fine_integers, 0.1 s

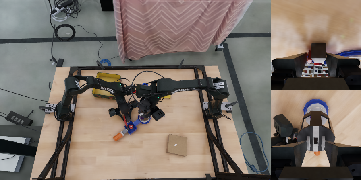R -11 -36 149, -19 29 -94, -82 -57 0, 33. L -14 79 15, -68 -25 -69, 34 -94 0, 40. Camera -299 27 1019, 43 -1 -90, -2 -100 0
-1076,-3557,14883,-26022,13653,4637,3324,-1436,7862,1516,27218,4817,-11745,4040

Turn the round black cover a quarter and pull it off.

1573,-5843,16407,-23973,16352,4476,0,-1437,7861,1518,27218,4817,-11745,0
